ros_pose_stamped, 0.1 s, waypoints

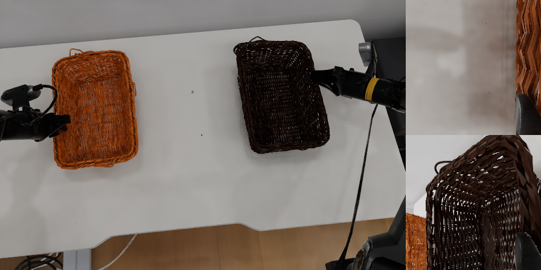R 476 -347 108, 58 70 -42, -2 -50 -86, 13. L 413 300 96, 33 -28 -90, 3 -95 31, 13. Camera 10 -6 949, 37 -4 -93, -11 -99 0
right_pose: {position: {x: 0.4764, y: -0.3465, z: 0.1084}, orientation: {x: -0.828, y: 0.159, z: -0.259, w: 0.472}}
right_gripper: {position: 0.0126}
left_pose: {position: {x: 0.4127, y: 0.2995, z: 0.0956}, orientation: {x: 0.974, y: 0.038, z: 0.165, w: 0.151}}
left_gripper: {position: 0.0134}

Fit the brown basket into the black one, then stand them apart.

right_pose: {position: {x: 0.4719, y: -0.3513, z: 0.0844}, orientation: {x: -0.826, y: 0.172, z: -0.246, w: 0.478}}
right_gripper: {position: 0.0396}
left_pose: {position: {x: 0.4089, y: 0.2993, z: 0.0775}, orientation: {x: 0.976, y: 0.034, z: 0.160, w: 0.145}}
left_gripper: {position: 0.0464}
